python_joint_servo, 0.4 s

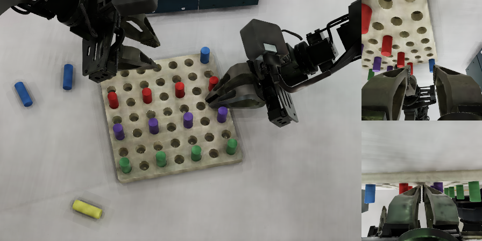R joints 9 43 20 73 61 -150, 342 -46 28, -16 82 -55, -98 -17 2, 2. L joints -14 31 17 -59 46 123, 398 51 71, 2 -64 -77, 100 -3 6, 30. Camera -1 5 702, 42 0 -91, 0 -100 0
right.servo_j([0.149, 0.743, 0.352, 1.278, 1.058, -2.613])
right.gripper.move(0.002)
left.servo_j([-0.252, 0.544, 0.305, -1.038, 0.798, 2.146])
left.gripper.move(0.030)

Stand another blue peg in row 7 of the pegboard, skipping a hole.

right.servo_j([0.160, 0.763, 0.351, 1.258, 1.037, -2.608])
left.servo_j([-0.251, 0.477, 0.330, -0.812, 0.749, 2.038])
left.gripper.move(0.031)
